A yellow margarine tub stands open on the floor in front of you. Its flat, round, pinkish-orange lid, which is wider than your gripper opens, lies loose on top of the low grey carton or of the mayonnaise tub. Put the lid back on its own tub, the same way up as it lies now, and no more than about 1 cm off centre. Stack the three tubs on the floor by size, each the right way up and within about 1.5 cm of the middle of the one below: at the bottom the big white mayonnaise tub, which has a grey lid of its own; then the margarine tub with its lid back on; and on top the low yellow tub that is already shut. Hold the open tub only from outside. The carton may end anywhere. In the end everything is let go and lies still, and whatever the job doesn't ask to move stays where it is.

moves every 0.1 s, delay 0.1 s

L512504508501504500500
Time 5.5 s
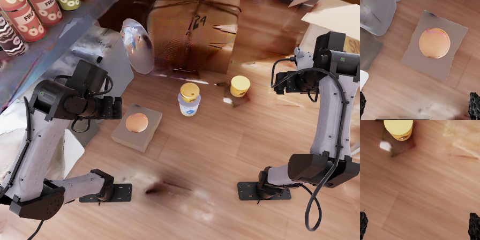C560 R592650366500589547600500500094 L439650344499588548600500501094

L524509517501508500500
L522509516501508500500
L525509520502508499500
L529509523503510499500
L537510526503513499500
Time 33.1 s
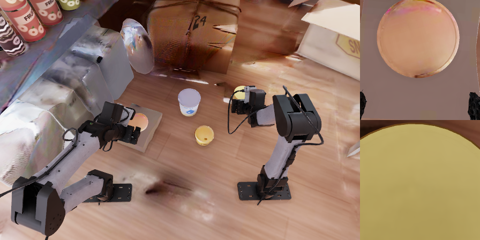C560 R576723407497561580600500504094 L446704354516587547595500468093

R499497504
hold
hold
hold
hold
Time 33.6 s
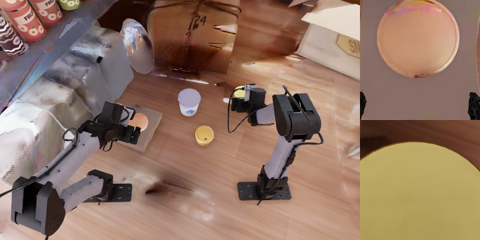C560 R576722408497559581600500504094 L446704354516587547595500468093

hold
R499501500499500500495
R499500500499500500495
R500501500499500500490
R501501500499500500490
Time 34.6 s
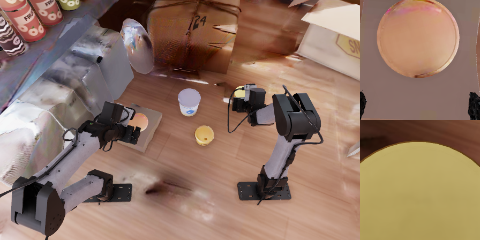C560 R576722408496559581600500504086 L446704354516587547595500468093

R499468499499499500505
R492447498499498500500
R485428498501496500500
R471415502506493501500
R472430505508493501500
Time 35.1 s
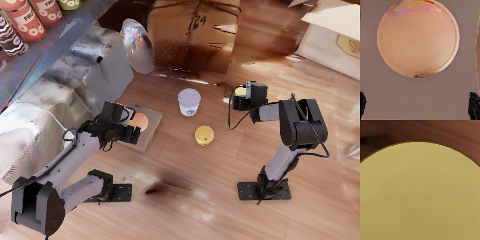C560 R574711406495564577600500506086 L446704354516587547595500468093

R466437501506491501500
R460444495504490500500
R450438493504488500500
R460439498508490501500
R460433499509490502500
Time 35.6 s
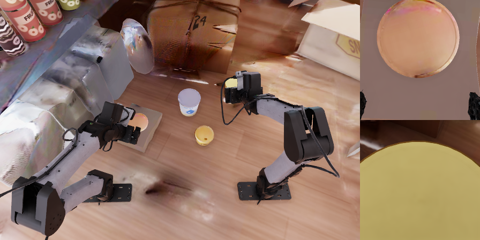C560 R556697404483566574598500522086 L446704354516587547595500468093

R459433498509490502500
R450428495508488502500
R458436496509490503500
R459434495509490504500
R464444494508491503500
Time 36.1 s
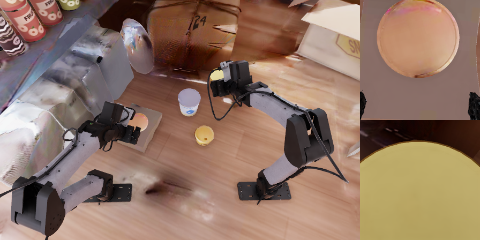C560 R541685403474565571594500534086 L446704354516587547595500468093

R459447493507490503500
R452450493508489504500
R452465493507489504500
R456479495506490503500
R461488496505491503500
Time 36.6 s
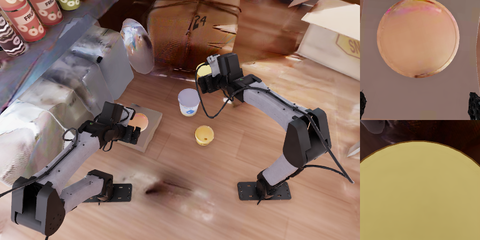C560 R524677400464564568588500547086 L446704354516587547595500468093

R466485499506492504500
R471480502508493505500
R475475504510494506500
R476472506511495507500
R477471507511495508500
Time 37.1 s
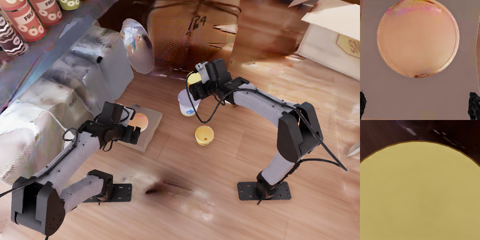C560 R517685397462568562585500553086 L446704354516587547595500468093

R478472507511495508500
R479473506510495507500
R480474505510495507500
R480476505510495507500
R481475505510496507500
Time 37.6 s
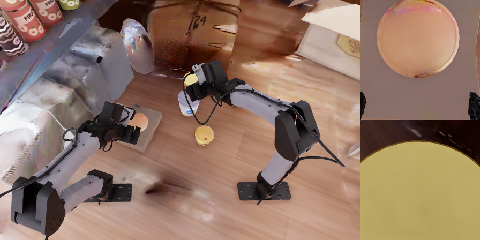C560 R514686398460568562584500554086 L446704354516587547595500468093

R483474505510496507500
R485474505509496506500
R487474505509497506500
R488474505509497506500
R488473505509497507500
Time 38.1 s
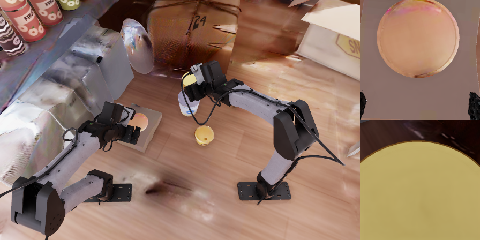C560 R513686398460567562584500555086 L446704354516587547595500468093

R488473505509497507500
R488473505509497507500
R488473505509497506500
R488474504509497506500
R488474504509497506500
R488474504509497506500
R488474504509497506500
R488474504509497506500
R490475504508497506500
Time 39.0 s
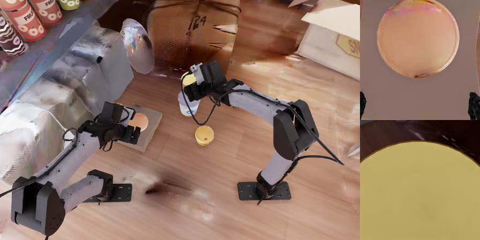C560 R511684398458565563583499556086 L446704354516587547595500468093

R493478504507498505500
R496482503505499504500
R497484502504499504500
R498485501503500503500
R498485501503500503500
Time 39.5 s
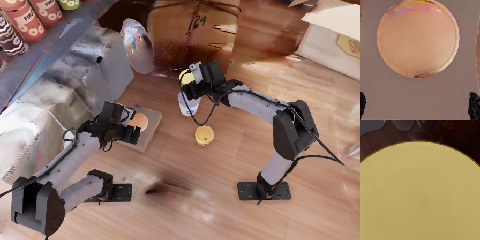C560 R511683399456563564582499557086 L446704354516587547595500468093

R498485501503500503500
R498485501503500503500
R498485501503500503500
R498486501503500503500
R498486501503500503500
R499486501503500503500
R499487501503500503500
R499487501503500503500
R499487501502500503500
R500488500502500503500
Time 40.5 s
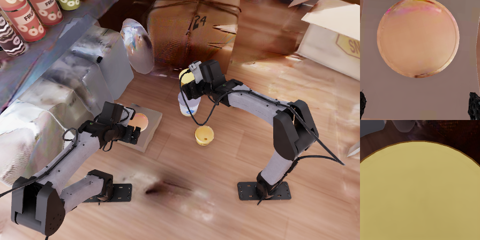C560 R510683399456562565582499557086 L446704354516587547595500468093

R500488500502500503500
R500502498502500503500 L502505505499500500500
R500515496503500503500 L503510510498500501500
R501530493502500503500 L504513516497500501500
R502539491 L506511521499500500500
R502532494 L506506523502500500500
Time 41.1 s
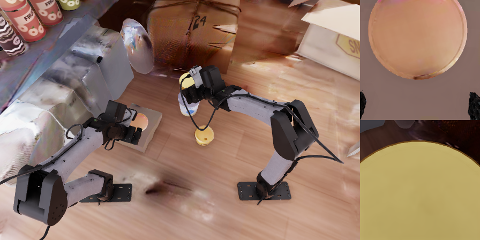C560 R511691396456562565582499557086 L446710355514591540595500468093

R500524497502501502500 L506504522503500499500
R500518500 L505502519503500499500
R501517499499501501500 L504500516503500499500
R503521498 L504500514
R504524496496501498500 L503500513503500500500
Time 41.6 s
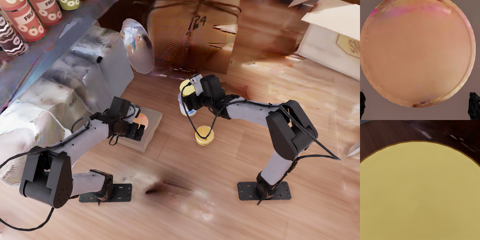C560 R511696395454559566581499558086 L448713360513591539595500468093

R506526495495501498500 L503501512
R506527494494501497500 L503502511501500500500
R507530493494501497500 L502502508
R509534492493501496500 L501502506
R509534491492501495500 L501502503
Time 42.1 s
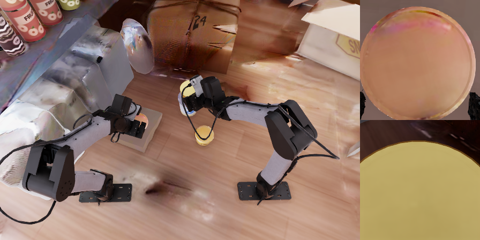C560 R511697395453558567581499558086 L448713362513591539595500468093

R509534491492501495500 L501502503
R508529493492502495500 L501502503
R506524494493502496500 L501502503
R506521495493501496500 L501502503
R505521495493501496500 L501502503
R504518496494501497500 L500502502
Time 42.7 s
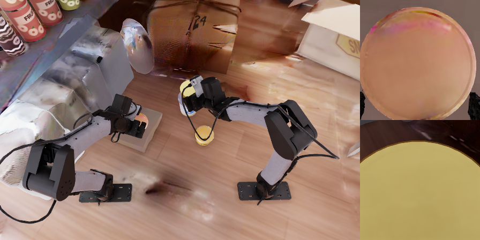C560 R511697395453558567581499558086 L448713362513591539595500468093

R504516497494501497500 L500502502
R503513498495501497500
R503510499495501498500
R502508500496501498500 L499502499
R502508500496501498500 L499502499
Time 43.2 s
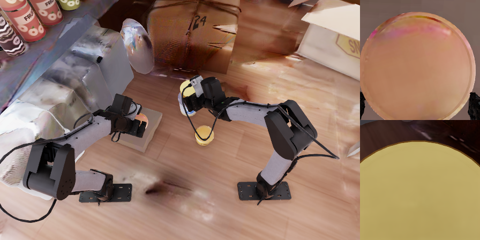C560 R511697395453558567581499558086 L449713363514590540595500468093

R502509500496501498500 L499502499
R502508500496502498500 L499502498
R502508500496502498500 L499502498
R502508500496501498500 L499502498
R502509499495501498500 L499501498
R502509499495501498500 L499502498
R502509500496501498500 L499501498
R502509500496501498500 L499501498
R502509500496501498500 L499501498
R502508500496501498500 L499502498
R502509500496501498500 L499501498
R502509500496501498500 L499501498
R502509500496501498500 L499501498
R502509500496501498500 L499502498
R502509500496501498500 L499502498
R502508500496501498500 L499501498
R503508499496501499500 L499502498
R503508499497501499500 L499501498
R503508499497501499500 L499501498
R503508498497501499500 L499502498
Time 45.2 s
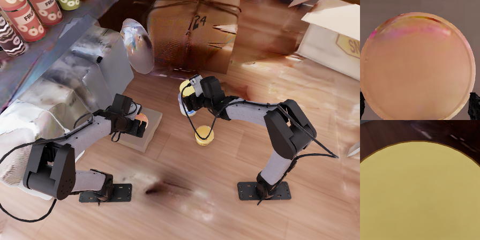C560 R510697396454558566581499558086 L449713363514590540595500468093

R503508499497501499500 L499502498
R503508499497501499500 L499501498
R503508499497501499500 L499501498
R503508499497501499500 L499501498
R503508499497501499514 L499502498500500500495
R503508498497501499508 L499502498500500500495
R504508498497501499506 L499502498500500501495
R505511496497501498500 L499502498500500501495
R505512496496501498500 L499502498500500500495
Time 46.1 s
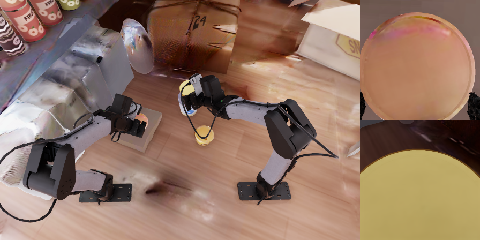C560 R510696396453558567582499558092 L449713363514590541595500468092

R505512495497501498500 L500502498500500500508
R511502486497501498500 L503484498500501500500
R518492477497501498500 L507467499500502500500
R528481461497500497500 L523451501500506500500
R537477447495500496500 L538441503501510500500
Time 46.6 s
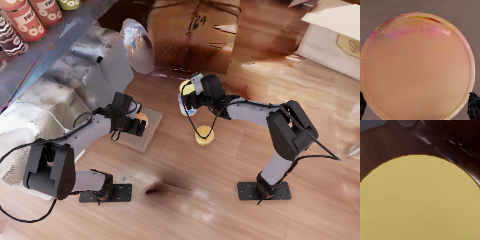C560 R511689394452555569582500558092 L450707365514590540594500467092

R538496442491498493500 L542448499499511501500
R536519442487497490500 L535461494496508502500
R534541443483497486500 L527473493494506503500
R527546453484497486500 L515484491494503503500
R526543453485497486500 L517481495496503502500
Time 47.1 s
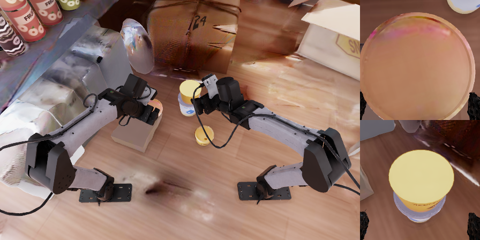C560 R521681377452558566581500559092 L468689367522589539587500451092

R527540452486496487500 L521478499497504502500
R531541446485495486500 L529472503498505502500
R527537455487496488500 L522478502498504501500
R527538454487496487500 L520481503498503502500
R528540451486495486500 L521482505497503502500
